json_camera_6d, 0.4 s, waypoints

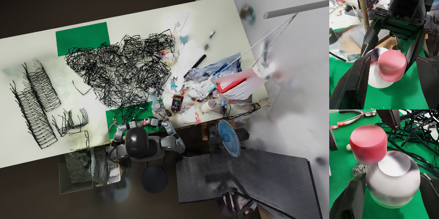R -138 95 1064, -93 -13 36, 19 -97 15, 51. L -164 108 1015, 91 -17 37, 24 96 -13, 45. Camera 1133, 0 -16 -99
{"right": {"position": [-0.138, 0.095, 1.064], "rotation": [-0.328, -0.206, -0.922, 0.190, -0.970, 0.150], "gripper": 0.051}, "left": {"position": [-0.164, 0.108, 1.015], "rotation": [0.337, -0.207, -0.919, 0.236, 0.963, -0.131], "gripper": 0.045}}

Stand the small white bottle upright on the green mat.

{"right": {"position": [-0.138, 0.095, 1.064], "rotation": [-0.328, -0.207, -0.922, 0.191, -0.970, 0.150], "gripper": 0.011}, "left": {"position": [-0.155, 0.107, 1.022], "rotation": [0.343, -0.204, -0.917, 0.246, 0.962, -0.122], "gripper": 0.046}}
